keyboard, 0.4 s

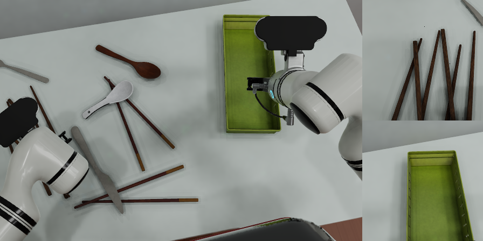R 166 655 350, 0 86 50, 100 1 -1, 32. L -281 760 250, -36 87 35, 71 1 70, 22. Camera 781, 0 92 38, 100 0 0

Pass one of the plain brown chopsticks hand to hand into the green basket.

R> a15 r3 s13 q14 x1 L> d2 f2 w2 x16
